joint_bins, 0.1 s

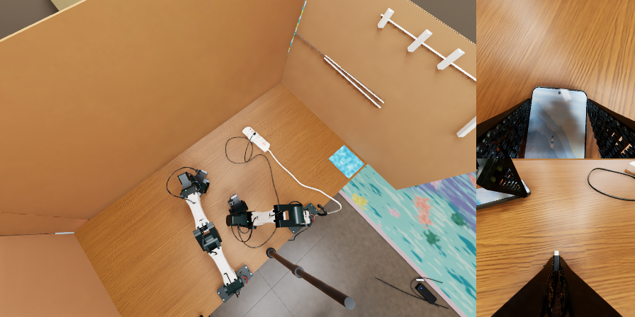R joints 54 115 54 0 45 49, 335 -15 15, 77 -16 -62, -18 -98 4, 11. L joints -12 151 128 -47 26 48, 548 54 14, 22 -48 -85, -91 -41 0, 78. Camera 200 76 1299, 23 -21 -95, -65 -76 1

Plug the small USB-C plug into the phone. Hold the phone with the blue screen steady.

125 123 124 135 122 118 0 127 121 114 139 123 116 96
